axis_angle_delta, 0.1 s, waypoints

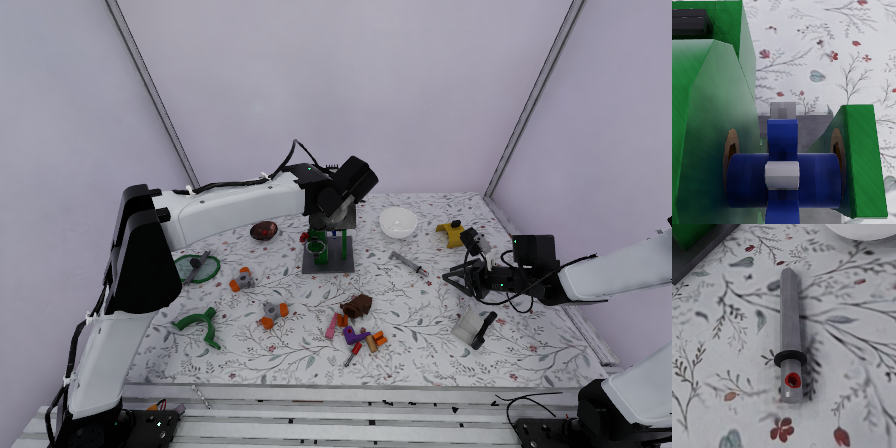R 329 -278 59, 51 68 -53, 66 -70 -27, 44. L 410 25 180, 68 2 -73, 4 -100 1, 10. Camera -74 2 598, 74 3 -67, 2 -100 -2

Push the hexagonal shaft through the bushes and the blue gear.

right position: 0.0 0.0 0.1; rotation: -0.12 -0.46 0.88 0.4; gripper: 4.5
left position: 0.5 0.0 0.4; rotation: 0.01 -0.99 0.11 1.6; gripper: 0.0
